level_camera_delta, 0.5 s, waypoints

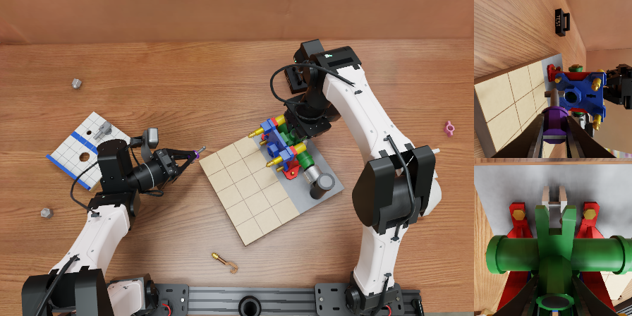R 141 752 349, -18 98 -12, 48 -1 -88, 26. L -111 745 287, 76 38 54, 41 -91 6, 18. Camera 888, 0 93 36, 100 0 0

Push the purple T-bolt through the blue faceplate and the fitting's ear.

R500500500500500500474 L602494486499530462482
